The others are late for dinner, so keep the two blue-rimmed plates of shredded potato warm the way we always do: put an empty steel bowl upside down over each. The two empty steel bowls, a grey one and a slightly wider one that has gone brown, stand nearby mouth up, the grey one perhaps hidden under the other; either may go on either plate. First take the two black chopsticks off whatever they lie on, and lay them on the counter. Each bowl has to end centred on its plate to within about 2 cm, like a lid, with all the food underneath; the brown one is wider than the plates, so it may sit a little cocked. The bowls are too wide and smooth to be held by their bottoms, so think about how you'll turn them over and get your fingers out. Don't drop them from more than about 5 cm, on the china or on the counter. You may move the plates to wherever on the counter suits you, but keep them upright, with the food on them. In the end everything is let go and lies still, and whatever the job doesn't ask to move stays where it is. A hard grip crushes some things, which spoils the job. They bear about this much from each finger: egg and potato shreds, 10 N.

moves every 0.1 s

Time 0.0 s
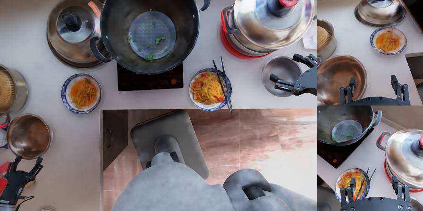C593 R578613275447561559575501566071e618619171 L381644202504557582600500496071e430631094

R495514505498503500500
R491528510497506499500
R482543514495508499495
R479552517495511499495e496514503
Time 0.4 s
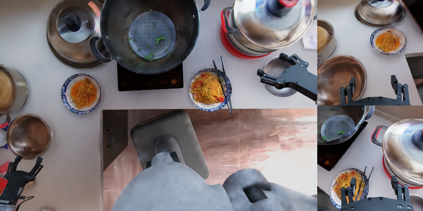C593 R575626281455565562582502557068e617624173 L381644202504557582600500496071e430631094

R475555517494511499493e498506502
R478560517493512498500
R476563518492511498495
R473561518493511499500
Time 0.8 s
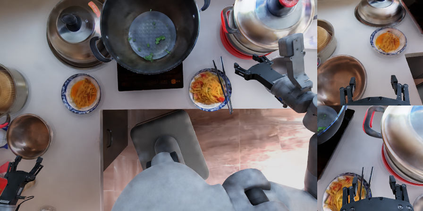C593 R568649288469571563591504540062e616628177 L381644202504557582600500496071e430631094

R472558518493510499495e506501528
R472556519494510500500e515483534
R483547511494508498500
R488533505495505499500
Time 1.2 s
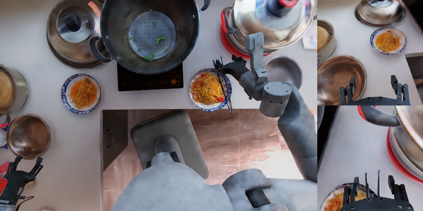C593 R559669295479576562596505527058e619627188 L381644202504557582600500496071e430631094

R494514504
R498505501e503493506
Re503494502
hold
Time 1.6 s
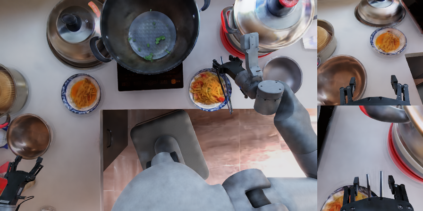C593 R558671295479577561596505526058e620625191 L381644202504557582600500496071e430631094

hold
hold
R500511502
R499522504500500499500
R499533503
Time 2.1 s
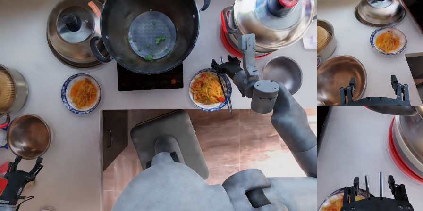C593 R558676297480576562597505526058e620625192 L381644202504557582600500496071e430631094

R499536503500499498500
R500527500
R499517498
R500507500500500500460
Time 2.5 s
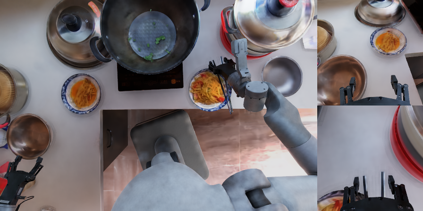C593 R558686297481577561596503526053e621624194 L381644202504557582600500496071e430631094

R500502500499500500460
R500500501500500500460
R500500501500500500472
R500500500500500500484
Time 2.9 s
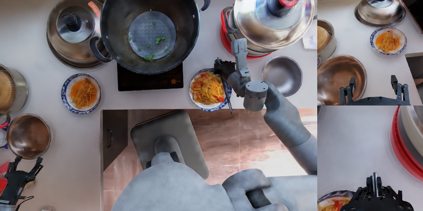C593 R558686297481577561596504526011e621624194 L381644202504557582600500496071e430631094

R500500500500500500489
R500500500500500500489
R500500500500500500489
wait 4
R500492500
R500484500
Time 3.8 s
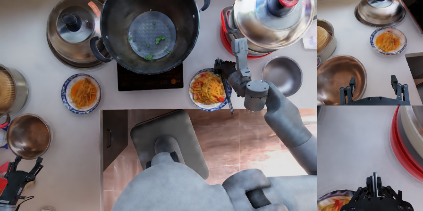C593 R558684297481577561596503526011e621623193 L381644202504557582600500496071e430631094

R503479495501495500490
R507479490501491500490
R517489478500483500490
R522497469500475500490
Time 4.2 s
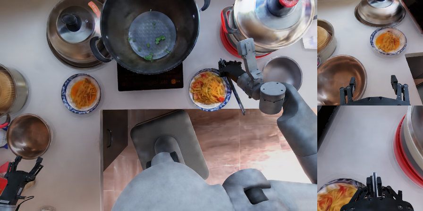C593 R560677293468575557589503545011e621620185 L381644202504557582600500496071e430631094

R531505461498472499490
R534505458498469498490e501467470
R536506456498468498490
R536505457498468498490
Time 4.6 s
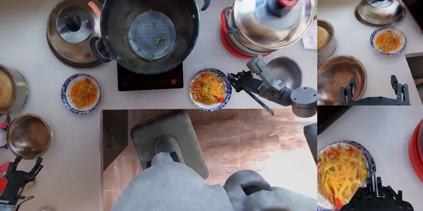C593 R570678277447576538561503579011e622609176 L381644202504557582600500496071e430631094

R535506461498471498490e499495494
R530504465499472499490e499508499
R527503471501475500490
R525505473500476500490
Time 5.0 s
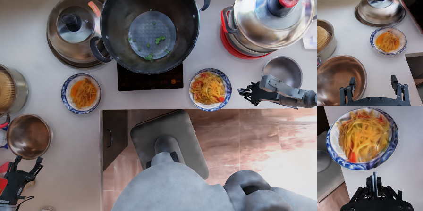C593 R581679262437577513524503597011e622608176 L381644202504557582600500496071e430631094

R519510479500482500490
R514516486500488499490e502503509
R506522491499494500490
R501524498
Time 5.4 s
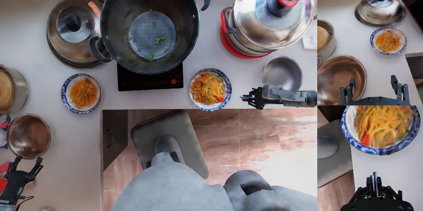C593 R586686257436577503509503600011e623608179 L381644202504557582600500496071e430631094

R500520500
R500513500
R500505500500500500515
R500500500500500500515
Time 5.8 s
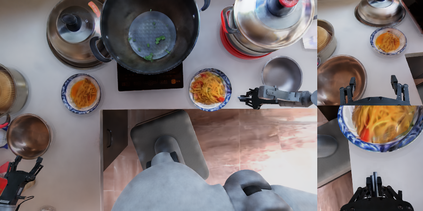C593 R586691257436577503509504600017e623609181 L381644202504557582600500496071e430631094

R500499500500500500513
hold
hold
hold
R504489500
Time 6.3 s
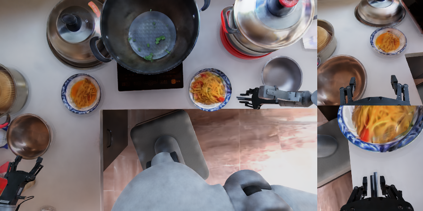C593 R586690257436577503509504600025e623609181 L381644202504557582600500496071e430631094

R507479499
R518473500504499496500
R527471500508498492500
R540477500514496485500
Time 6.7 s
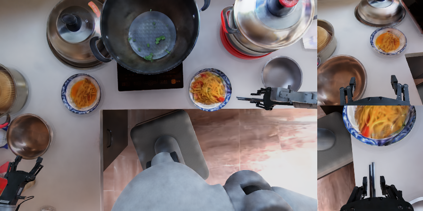C593 R595680257443582507506495600025e621607175 L381644202504557582600500496071e430631094

R549485500518494479500
R551487499519494477500
R551487499519494478500
R551487499520494478500
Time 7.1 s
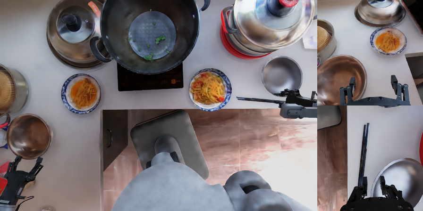C593 R617675257471592527490469594025e617607162 L381644202504557582600500496071e430631094

R551487499520494478500
R537489499515495484500
R524492500510497490500
R511496501505499495500e493513495
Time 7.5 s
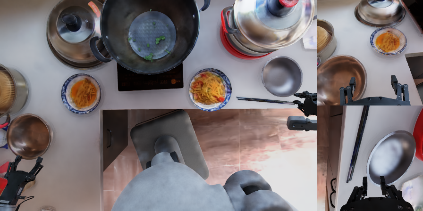C593 R631671257488589543476455586025e611611154 L381644202504557582600500496071e430631094

R502499500e497510499
R499499501
R500500500
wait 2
R501510503
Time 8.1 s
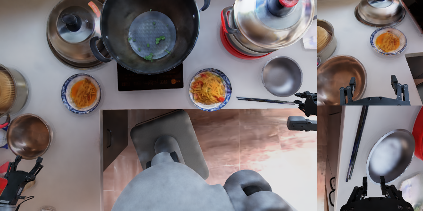C593 R631672257489589544476455586025e610614154 L381644202504557582600500496071e430631094

R502519506
R500526510
R498528512
R496527513
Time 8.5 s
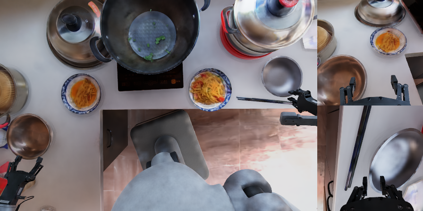C593 R631682261489589544476455586025e611618157 L381644202504557582600500496071e430631094

R495524513
R496518510
R498512507
R499506504500500501474
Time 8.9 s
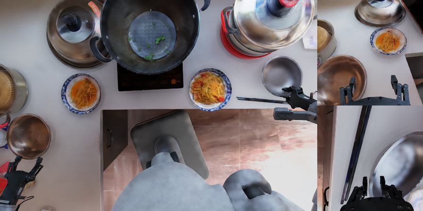C593 R630688264488589544476455586020e612621160 L381644202504557582600500496071e430631094

R499502502500500501474
R500501501500500501484
hold
hold
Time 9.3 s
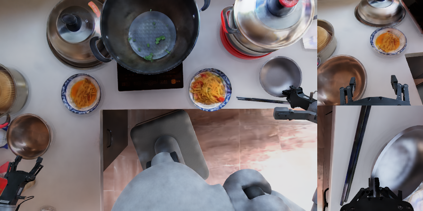C593 R630688264488589544476454586003e612621160 L381644202504557582600500496071e430631094

hold
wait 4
R500489498
R500479496
R494467493503500503497
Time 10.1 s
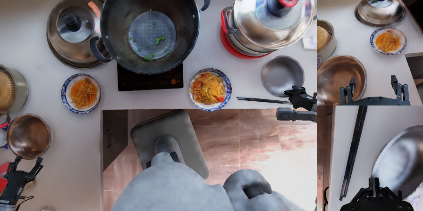C593 R629683263486589544477454586003e612619159 L381644202504557582600500496071e430631094

R488462490505500507497
R476461487509500515497
R465462485514500522497
R460464486515500525497
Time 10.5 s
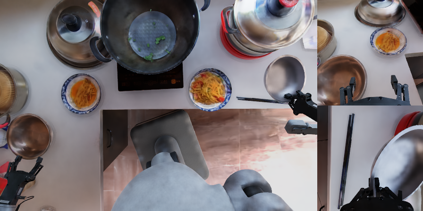C593 R617667259464574556491437577003e607618151 L381644202504557582600500496071e430631094

R458463490514499526497
R456461499513496527497
R455462504512495528497
R455462511510493528497
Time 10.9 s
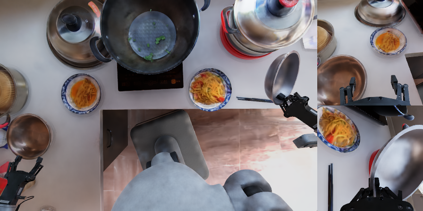C593 R598650259436541565516425564003e604618147 L381644202504557582600500496071e430631094

R453461515510491528497
R454460517508490528497e511511517
R455460516507490529497e510515520
R457459516506489529497
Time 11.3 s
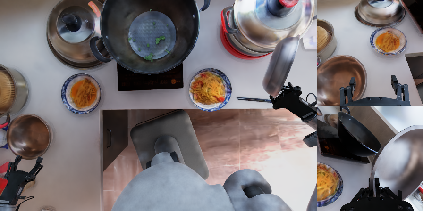C593 R580633266418502558540430559003e608621154 L381644202504557582600500496071e430631094

R458460515504488529497
R461461514502487528497
R463461513501486528497
R464462511500485528497
